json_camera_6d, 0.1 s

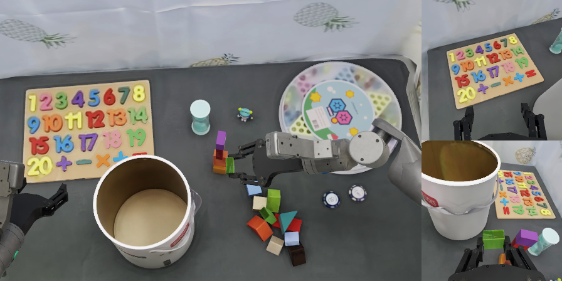R 47 50 1016, -90 12 42, -4 -98 20, 29. L -319 87 995, 13 -50 86, 99 15 -7, 72. Camera 1149, 0 -38 -92
{"right": {"position": [0.047, 0.050, 1.016], "rotation": [-0.432, -0.169, -0.886, -0.037, -0.978, 0.204], "gripper": 0.029}, "left": {"position": [-0.319, 0.087, 0.995], "rotation": [0.097, -0.855, -0.509, 0.986, 0.151, -0.067], "gripper": 0.072}}

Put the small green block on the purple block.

{"right": {"position": [0.046, 0.041, 1.006], "rotation": [-0.377, -0.334, -0.864, 0.103, -0.942, 0.319], "gripper": 0.016}, "left": {"position": [-0.319, 0.087, 0.995], "rotation": [0.097, -0.855, -0.509, 0.986, 0.151, -0.067], "gripper": 0.072}}
